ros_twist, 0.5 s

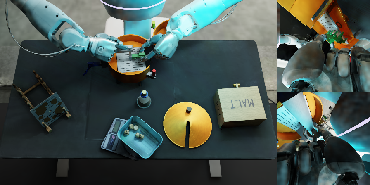R 288 -51 210, -51 50 -70, -74 -67 6, 13, tips -43 -86 196, -41 -106 196, -24 -78 97, -3 -79 92, 16 -86 82. L 287 33 126, 2 -82 -57, 100 4 -1, 25, tips -44 81 194, -43 114 193, -24 80 99, -4 81 93, 15 86 83. Camera 988 7 1223, -43 1 -91, 2 100 0

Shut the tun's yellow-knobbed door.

right_twist: {linear: {x: 0.000, y: 0.000, z: 0.000}, angular: {x: 0.00, y: 0.00, z: 0.00}}
right_gripper: {position: 0.007}
right_thumb: {thumb_x: 0.000, thumb_y: 0.000, thumb_z: 0.000}
right_index: {index_x: 0.000, index_y: 0.000, index_z: 0.000}
right_middle: {middle_x: 0.000, middle_y: 0.000, middle_z: 0.000}
right_ring: {ring_x: 0.000, ring_y: 0.000, ring_z: 0.000}
right_little: {little_x: 0.000, little_y: 0.000, little_z: 0.000}
left_twist: {linear: {x: -0.114, y: 0.123, z: 0.071}, angular: {x: -0.13, y: -0.08, z: -0.18}}
left_gripper: {position: 0.036}
left_thumb: {thumb_x: -0.003, thumb_y: -0.007, thumb_z: 0.002}
left_index: {index_x: -0.003, index_y: 0.009, index_z: 0.003}
left_middle: {middle_x: 0.000, middle_y: 0.000, middle_z: 0.000}
left_ring: {ring_x: 0.000, ring_y: 0.000, ring_z: 0.000}
left_little: {little_x: 0.000, little_y: 0.000, little_z: 0.000}
